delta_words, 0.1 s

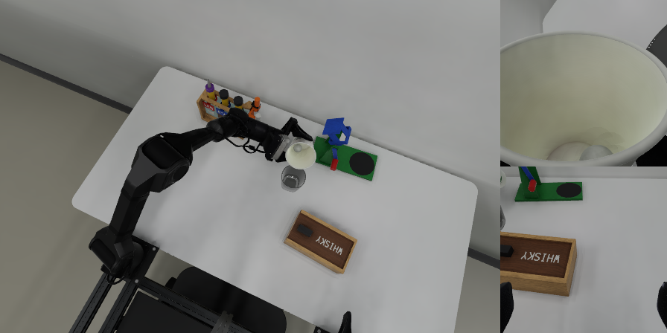R 250 639 -121, 31 54 78, 93 1 -38, 100. L 154 766 335, 90 39 -20, -43 74 -51, 73. Camera 869, 0 94 34, 100 0 0

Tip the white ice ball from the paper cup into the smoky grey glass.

R right 0 L right 0 tipaway 0 close 3
